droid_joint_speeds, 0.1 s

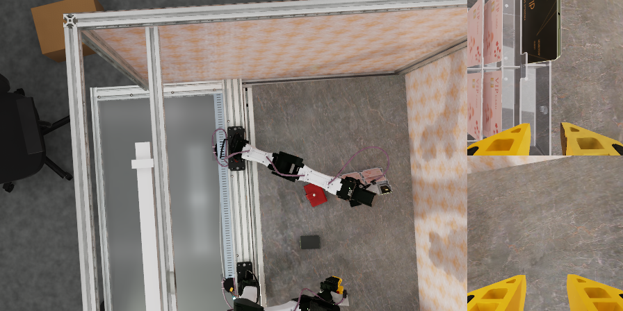R joints -7 78 46 -7 -21 1, 388 -292 162, 76 27 -59, 15 -96 -25, 31. L joints -21 126 114 -46 -1 -38, 504 73 140, 48 -19 -86, 15 -94 29, 22. Camera -54 286 2000, 2 -1 -100, 100 -7 2

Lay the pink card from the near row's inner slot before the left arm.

[0.00, 0.00, 0.00, 0.00, 0.00, 0.00, 0.66, 0.07, 0.23, 0.17, -0.03, -0.05, 0.10, 0.76]
